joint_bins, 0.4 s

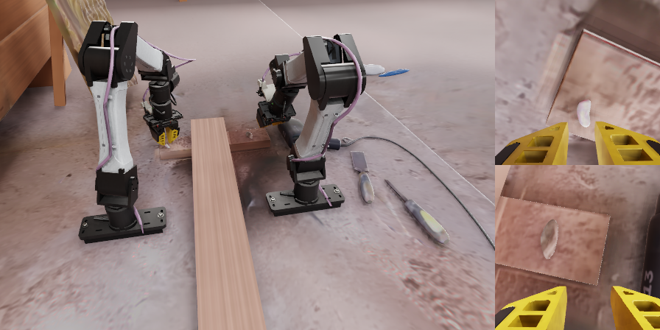R joints 1 68 36 -25 -8 -9, 289 -203 94, 53 14 -84, 22 -98 -2, 31. L joints -20 106 72 -56 -2 -45, 311 121 56, 1 3 -100, 43 -90 -2, 19. Camera -666 57 632, 80 -16 -58, -20 -98 0

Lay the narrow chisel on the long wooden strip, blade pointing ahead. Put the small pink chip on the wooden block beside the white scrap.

84 119 142 79 115 89 102 130 126 135 119 127 131 53
